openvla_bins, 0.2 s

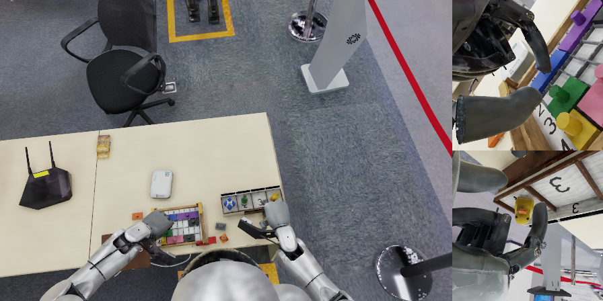R 154 236 1257, -8 26 96, -39 -90 22, 32, tips -51 145 34, -14 181 84, -19 120 31, -40 123 35, -59 115 34. L -236 314 1254, -17 36 92, -70 62 -37, 22, tips 44 -120 84, 40 -149 119, 16 -111 61, -1 -116 67, -23 -112 66. Camera 1305, -2 -46 -89

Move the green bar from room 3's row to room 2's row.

128 128 128 128 128 128 141 128 128 128 128 128 128 128 128 128 128 128 128 128 128 128 128 133 140 129 128 128 76 128 128 128 128 128 128 128 128 128 128 128 128 128 128 128
